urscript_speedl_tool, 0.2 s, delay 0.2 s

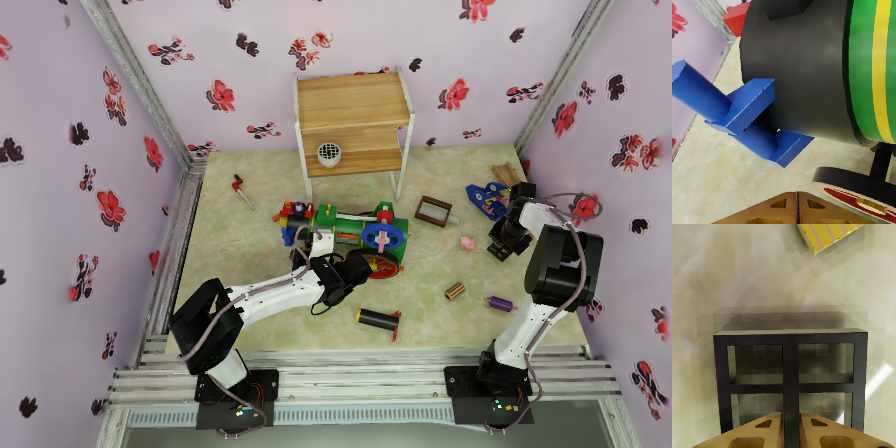R 472 938 496, 18 98 12, 63 -2 -78, 5. L -107 809 418, -47 42 78, 84 49 24, 0. Camera 961, -2 85 53, 100 2 0

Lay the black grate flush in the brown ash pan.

speedl(in_tool([-0.001, -0.076, -0.023, 0.17, -0.01, -0.68]), a=5) # right
rq_move(255) # right
speedl(in_tool([0.000, 0.000, 0.000, 0.00, 0.00, 0.00]), a=5) # left
rq_move(255) # left
